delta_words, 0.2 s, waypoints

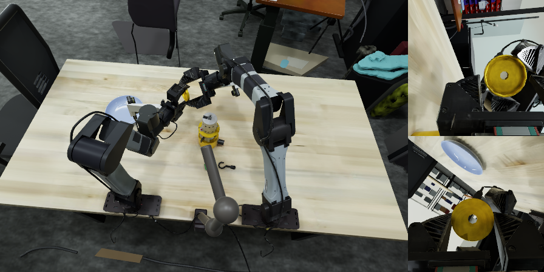R -58 675 581, -84 55 0, 36 56 -75, 63. L -62 669 572, 54 1 84, 9 -100 -4, 80. Camera 846, 2 87 50, 100 -2 0

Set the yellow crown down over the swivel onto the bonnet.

R left 1 up 3 near 2 tipaway 0 close 5 L down 2 tipnear 1 open 1
